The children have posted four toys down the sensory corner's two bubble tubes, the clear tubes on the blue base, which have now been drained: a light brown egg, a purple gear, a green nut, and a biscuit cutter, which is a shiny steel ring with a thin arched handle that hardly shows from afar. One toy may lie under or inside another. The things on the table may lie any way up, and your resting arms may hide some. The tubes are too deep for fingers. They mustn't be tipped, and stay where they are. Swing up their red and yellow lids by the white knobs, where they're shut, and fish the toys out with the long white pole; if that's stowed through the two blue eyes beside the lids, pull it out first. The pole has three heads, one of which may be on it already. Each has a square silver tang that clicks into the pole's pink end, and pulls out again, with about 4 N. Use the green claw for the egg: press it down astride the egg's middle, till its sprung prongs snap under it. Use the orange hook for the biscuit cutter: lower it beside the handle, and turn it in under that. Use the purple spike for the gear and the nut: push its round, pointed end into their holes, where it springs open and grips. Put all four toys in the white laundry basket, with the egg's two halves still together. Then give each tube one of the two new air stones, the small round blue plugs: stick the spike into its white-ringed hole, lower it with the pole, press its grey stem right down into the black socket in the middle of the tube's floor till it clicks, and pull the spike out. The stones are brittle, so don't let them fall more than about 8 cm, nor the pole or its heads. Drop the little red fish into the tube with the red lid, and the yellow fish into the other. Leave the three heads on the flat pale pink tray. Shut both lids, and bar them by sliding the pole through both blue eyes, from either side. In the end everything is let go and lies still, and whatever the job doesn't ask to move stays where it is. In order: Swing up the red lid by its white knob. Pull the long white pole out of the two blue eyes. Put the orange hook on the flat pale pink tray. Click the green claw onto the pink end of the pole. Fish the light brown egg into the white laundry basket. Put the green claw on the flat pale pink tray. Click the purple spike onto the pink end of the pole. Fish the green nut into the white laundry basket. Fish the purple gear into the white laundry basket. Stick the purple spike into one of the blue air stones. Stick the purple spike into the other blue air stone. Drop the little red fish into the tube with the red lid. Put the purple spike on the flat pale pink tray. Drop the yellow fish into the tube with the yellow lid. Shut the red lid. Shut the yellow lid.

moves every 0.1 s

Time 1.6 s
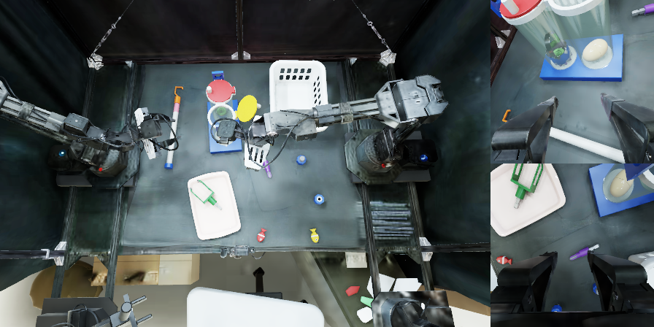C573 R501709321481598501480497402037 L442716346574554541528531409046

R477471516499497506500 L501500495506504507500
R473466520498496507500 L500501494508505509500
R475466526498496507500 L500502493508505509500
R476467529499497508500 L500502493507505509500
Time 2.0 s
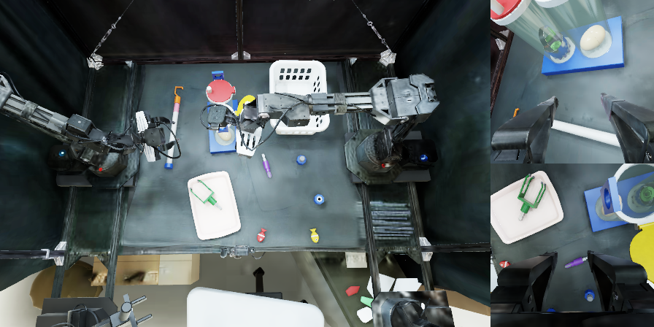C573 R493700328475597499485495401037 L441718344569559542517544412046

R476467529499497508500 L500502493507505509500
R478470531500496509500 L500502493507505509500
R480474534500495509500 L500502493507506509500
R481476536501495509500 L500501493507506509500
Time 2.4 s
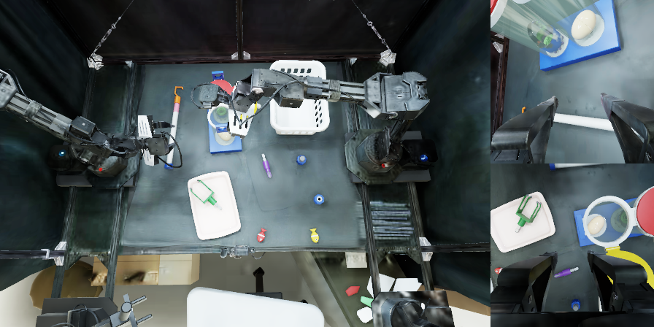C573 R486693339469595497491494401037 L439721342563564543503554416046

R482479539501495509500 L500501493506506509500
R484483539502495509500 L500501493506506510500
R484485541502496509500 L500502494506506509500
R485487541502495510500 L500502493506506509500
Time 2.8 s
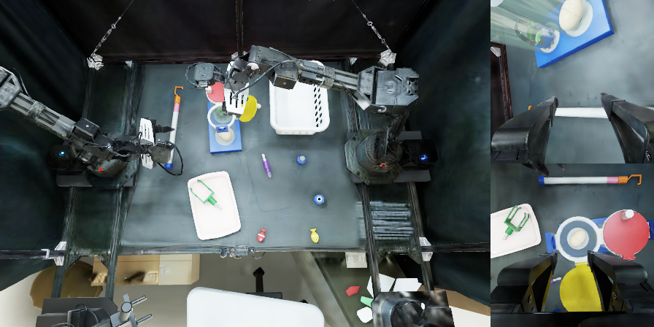C573 R481690351463593497497495400037 L438723341558569544490560420046

R486490541502495510500 L500502492505507509500
R487491541503495509500 L500502492505507510500
R488493542503495509500 L501501493505507509500
R489495541503495509500 L501501493505507509500
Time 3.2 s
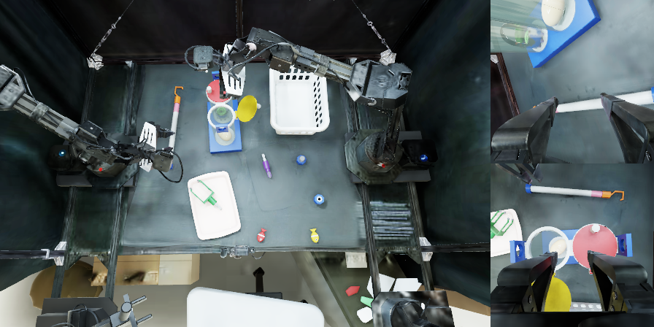C573 R477692367457590496505498400037 L436725339552574544471563428046

R489496541503495509500 L501501493504507509500
R492493527502497508500 L500502491505508511500
R494490512501499506500 L500504490506510513500
R495487502501499504500 L499505490506511515500
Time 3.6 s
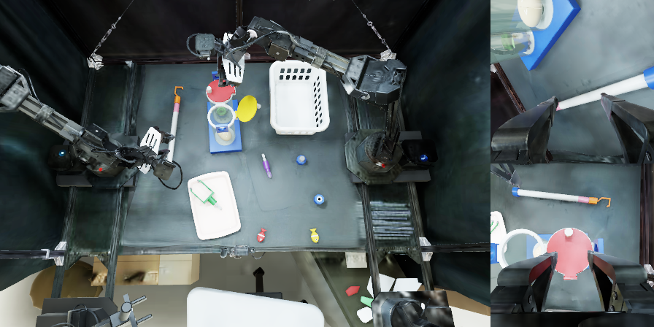C573 R476693376453588497507500400037 L435727337545578544454563437046

R496488498501499503500 L499504490505511515500
R496487498501499504500 L498504490505511515500
R496487498501499504500 L499504490505512514500
R496488498501499503500 L499505490504512514500
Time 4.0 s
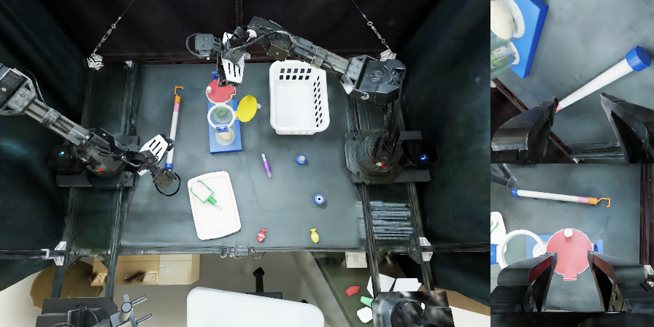C573 R475693376453588497507500400037 L432731334533583544430553453046

R497488498501499503500 L498505490504512515500
R497488498501499503500 L499505490503512515500
R496487498501499504500 L499505490503512515500
R496489498501499503500 L499505490502512514500
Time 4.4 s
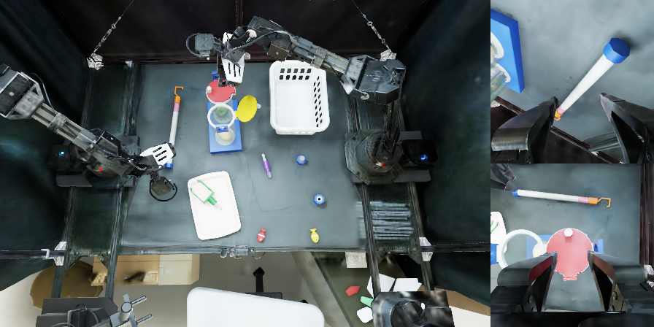C573 R475693376453588497507500400037 L431733332524587544415540467046

R496488497501499504500 L499504490502512514500
R497488498501499503500 L498504490502513515500
R497488498501499503500 L498505490502513515500
R497488498501499503500 L501502492500508509500
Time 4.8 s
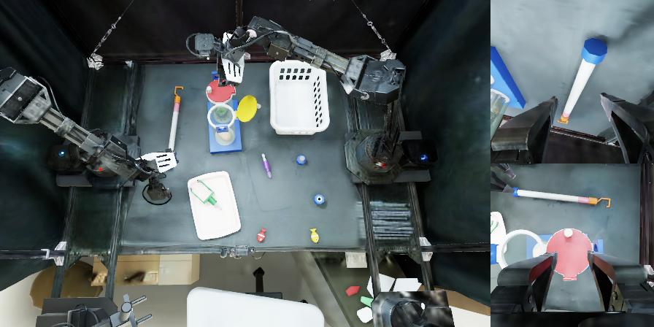C573 R475693376453588497507500400037 L429736330512589544403520486046

R497489498501499503500 L501501492500506507500
R497488498501499503500 L501501493500507508500
R497488498501499503500 L501502493500508509500
R497488498501499504500 L502500494499504505500
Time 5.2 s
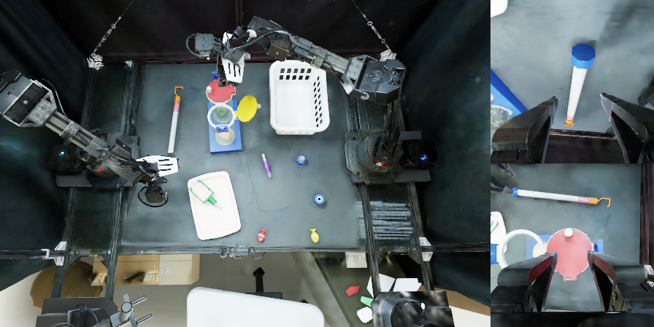C573 R475693376453588497507500400037 L428738328506589544400509495046

R497488498501499504500 L502500495500504504500
R497488498501499503500 L502501494500506506500
R498489498501499503500 L502502493500507508500
R498489497501499503500 L502501494500505506500
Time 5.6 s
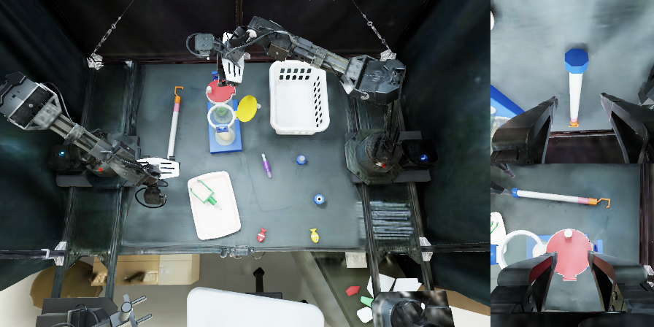C573 R475693376452588497507500400037 L427739327501589545400499503046

R497488498501499503500 L502499496499502502500
R498489497501499503500 L503498496
R498489497501499503500 L503497497
R497489498501499503500 L503497497
R498488497501499503500 L504498497
R497488497501499503500 L504497498
R498489497501499503500 L504497497
R498489497501499503500 L504497497
R498488497501499503500 L504497497
R498488497501499503500 L504497497
R498488497501499503500 L504497497
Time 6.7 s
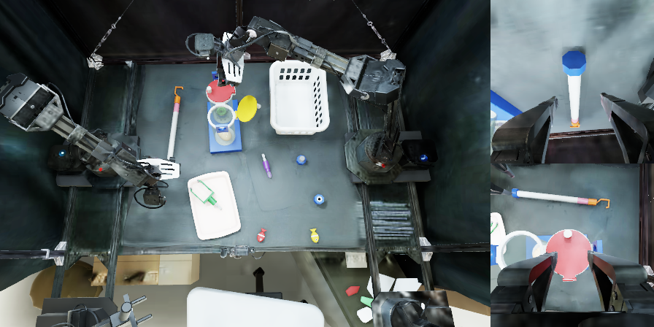C573 R475693376452588497507500400037 L427739327500589545400497505046

R498489497501499503500 L504497497
R498488497501498503500 L503498498
R498488497501499503500 L502498499
R498488496501499503500 L502498499
R498488497501499503500 L502498499
R498488497501499503500 L501498499
R498488497501499503500 L501499499
R498489497501499503500 L502498499
R498488497501499503500 L501499499
R498488497501499503500 L501499499
R498488497501499503500 L501499499
R498488497501499503500 L502498499
R490500492500498503500 L501499499
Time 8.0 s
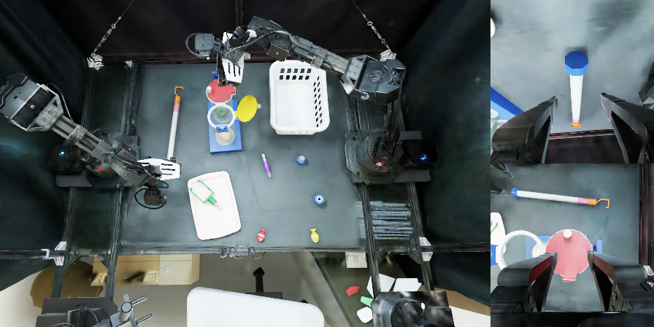C573 R475693376452588497507501400037 L427739327500589545400498505046

R482510487500498503500 L501499499
R479515488 L501499499
R480514490
R484511496
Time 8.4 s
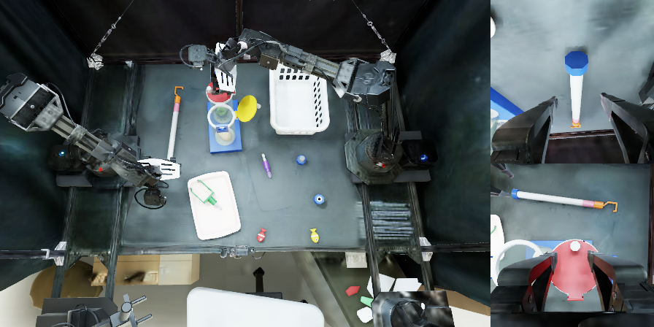C573 R469702373453588496509500400037 L427739326500589545400498505046

R486507499 L501498499
R489498499501500503494
R492492499501500503494
R494488497501499504488
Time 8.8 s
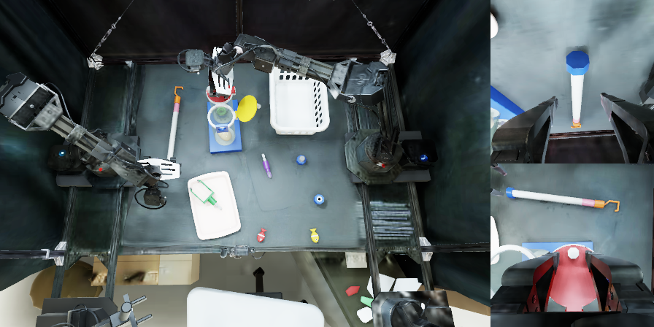C573 R468706374453588496508500400029 L428739326501590544400498505046

R495486497501499504488
R495486497501499504488
R496487498501499503488
R496487497501499503490
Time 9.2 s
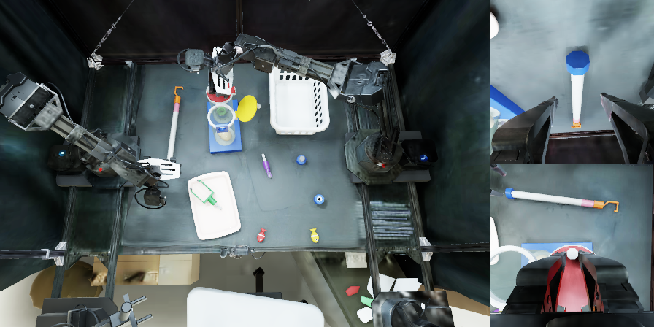C573 R467705374453588496508500400014 L428739326501590544400498505046

R496487497500499503492
R496487496500499503493
R495486497501499504495
R496488496501499503495
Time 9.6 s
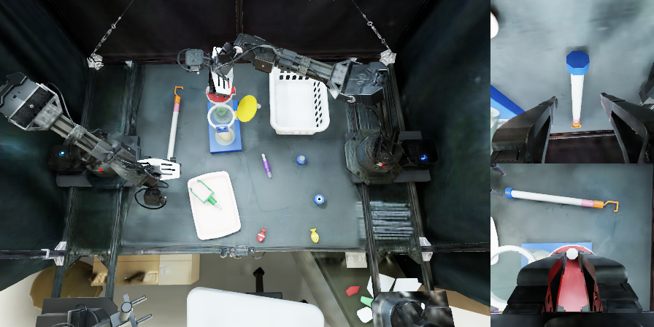C573 R467705374453588496508500400013 L428739326501590544400498505046

R501475497500499507504
R506464500500499510500
R512457499500499512500
R517450499500499513500
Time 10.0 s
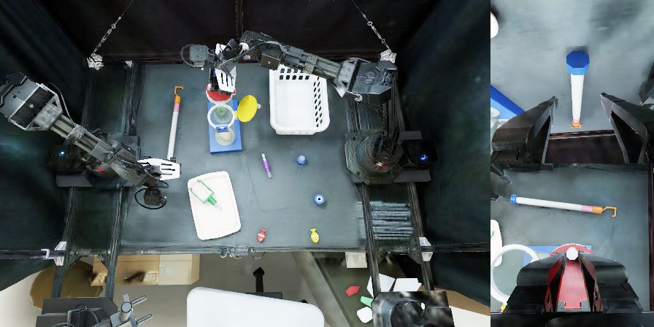C573 R469700374447584495509500400013 L428739326501590544400498505046

R523454499500500512500
R527460499501500512500
R530466499501499512500
R532472500500499511500
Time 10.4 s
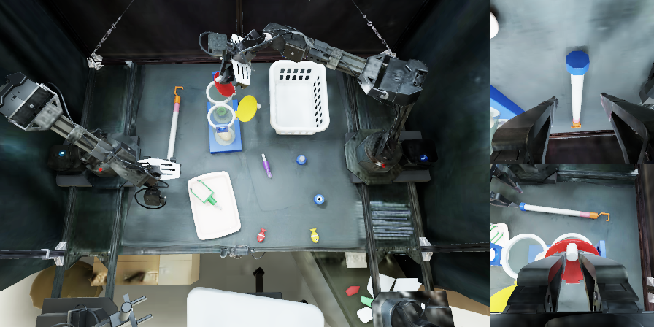C573 R477692375438579495509500400013 L428739326501590544400498505046

R534479501500500511500
R535484500500500511500
R534492500500500511500
R531496500500500510500
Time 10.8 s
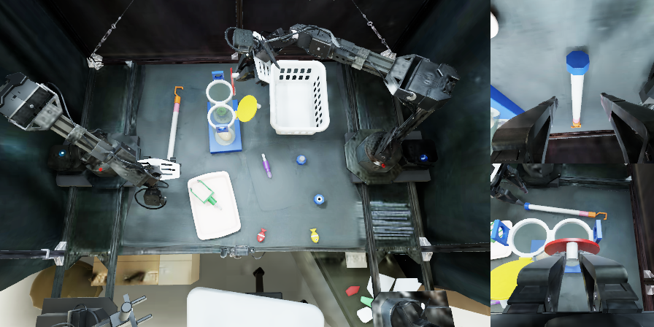C573 R490690376430571494510501400013 L428739326501590544400498505046

R521496499500501508500
R517497499500501507500
R514499499500500507500
R513499499500500507500
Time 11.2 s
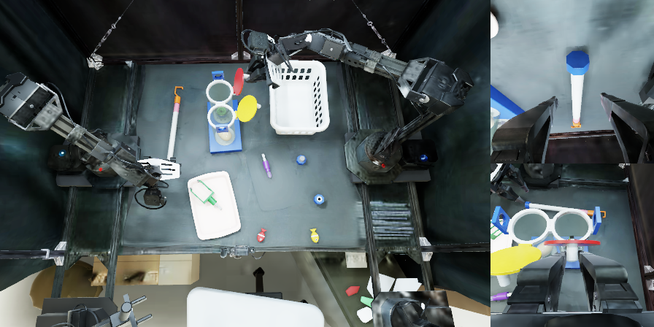C573 R496693377425566494509501400013 L428739326501590544400498505046

R511498499500500506500
R509497499500500505500
R507496499500500504500
R506496498500500504500
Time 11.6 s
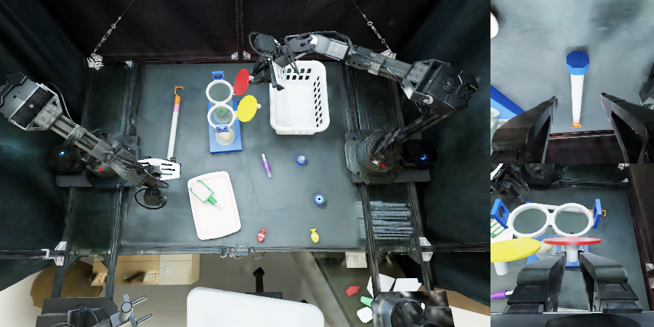C573 R499695377424564493509500400013 L428739326501590544400498505046

R506496499500500504500
R505495499500500504500
R505494500500501504500
R505494500501501504500
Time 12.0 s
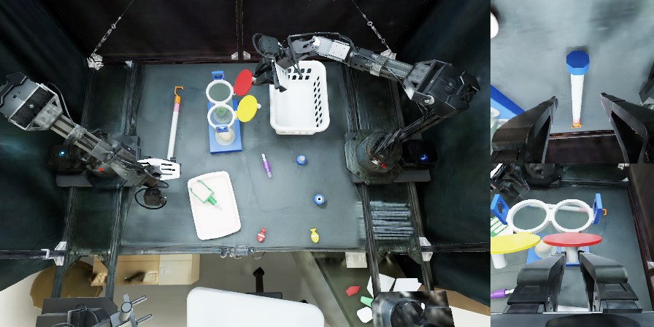C573 R501697377422563493509500400013 L428739326501590544400498505046

R503492499501500503522
R502490499501500503522
R500489499501500503514
R500491500
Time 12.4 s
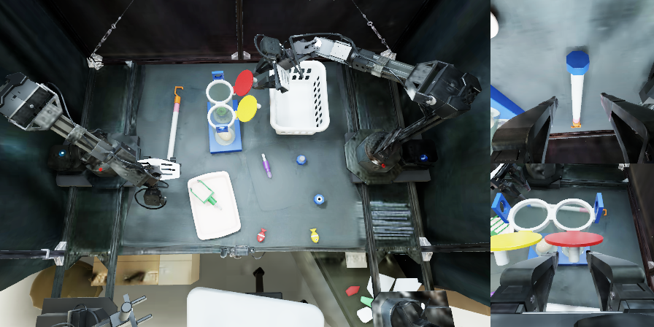C573 R501697377422562493509500400033 L428739326501590544400498505046

R500491501
R500491501
R500491501
R500490501
R500492501
R500491501
R500490501
R500491502
R500491501
R500491501
R500491501
R500491501
R500491501
R500491501
R500494501
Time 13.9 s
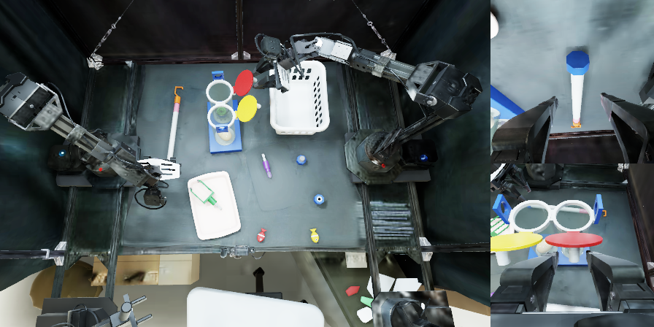C573 R501696377421562493509500400033 L428739326501590544400498505046

R500494500
R500494501
R499494500
R500494501
R499494500
R499494500
R499494501
R499494500
R500494501
R499495501
R499494500 L500512510
R500494501 L499524519501500501500
R500494501 L497524521
R499495501 L495522519
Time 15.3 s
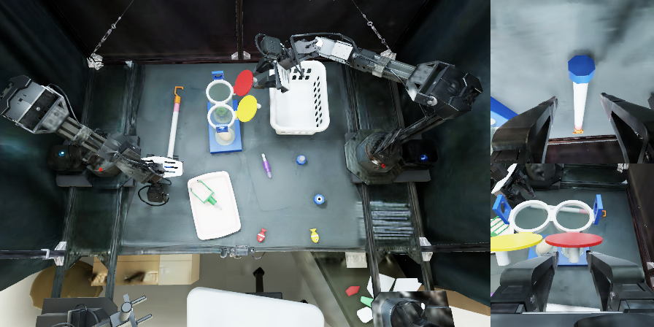C573 R501696377421561493509500400033 L428745330501590544400498505046

R499494501 L495522516
R499494500 L495522514
R500494501 L495519512
R500494501 L495512509501500502460
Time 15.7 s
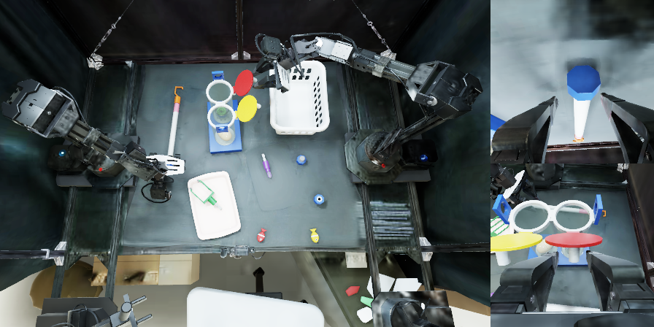C573 R501696377421561493509500400033 L428751333501590544400498505046

R499494501 L495506506501500502460
R500494501 L494503505501499501469
R499494500 L495502505500499501483
R499494500 L495502504500499501483
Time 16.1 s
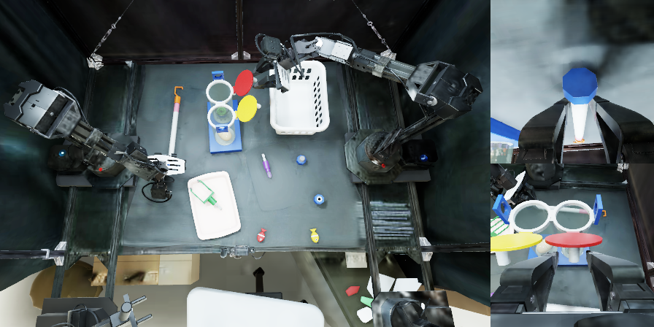C573 R501696377421561493509500400033 L428752334501590545400498505017

R499494500 L495502504500499501483
R500495500 L497491502
R499494501 L498481500
R500495500 L504470496
R500496501 L509464492
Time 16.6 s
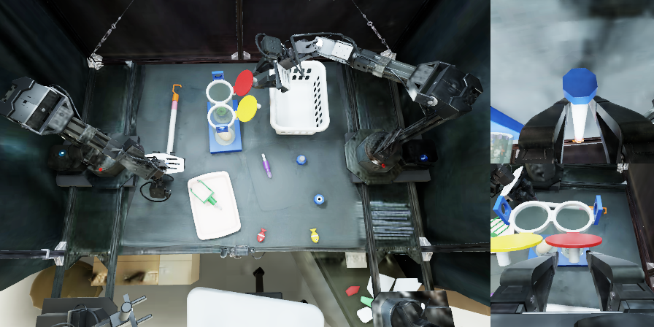C573 R501696377421561493509501400033 L429745333499589545400496504017

R500496500 L511462490
R500496501 L511462489
R500496501 L507475493
R500497501 L503487497
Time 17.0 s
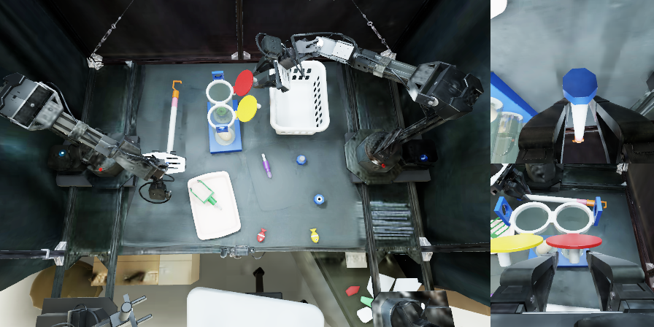C573 R501695377421561493509501400033 L431735330498589545400496504017

L501495499
L502497499
R499498501 L502497499
R500499501 L502497499
L502497499
L502497500
L502498500
L501498500
L502498500
L501498500
L501498500
L501498500
L502497499
L502497499
L501498500
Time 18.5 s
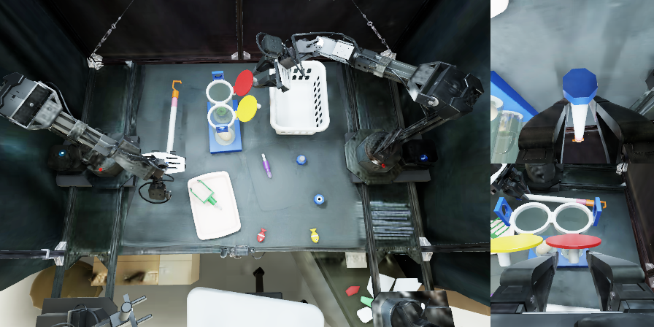C573 R501695377421561494509501400033 L431735330499590545400497504018

L501498500
R508493501 L508486496498499496490
R517487500500500499500 L516473493496496492490
R524484500 L521465490495495490490
R518490500 L516473492496496492490
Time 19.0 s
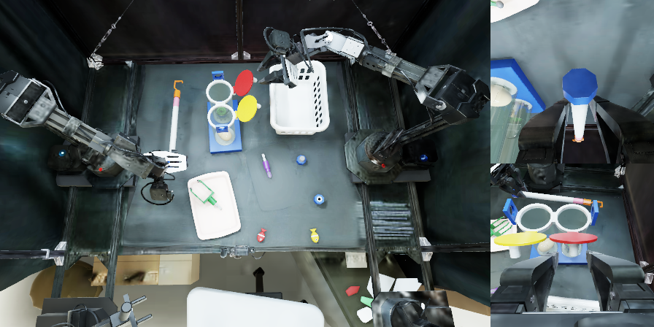C573 R506690377420560494509502400033 L436727327504591541400505501018

R510494492500500493512 L516472492496495492490
R504496483501499488512 L517468491495494491490
R500491477503497486507 L521463489494493489490
R498492482503497490500 L516472492495495491490
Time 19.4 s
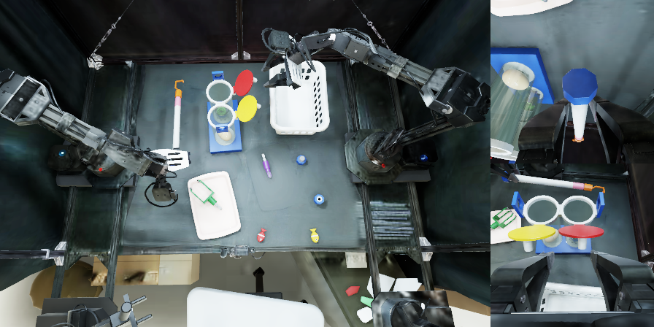C573 R509687373429570494510502400045 L442717324511592537401514495018

R498494483504498490500 L515472491495495491490
R497494481506498489500 L518468489494494490490
R497492476507498488500 L521463487494493489490
R497494480506498491500 L516472491495495491490
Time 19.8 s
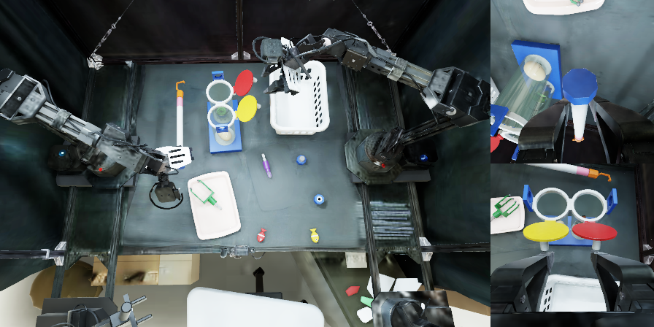C573 R509685366438578497511506401045 L448708321518593533404523487018

R497493479508499493500 L515472490495495491490
R496492476511500493500 L518467487495495490490
R495490471512499494500 L519465486494495490490
R495492476510498495500 L515474489496496492490
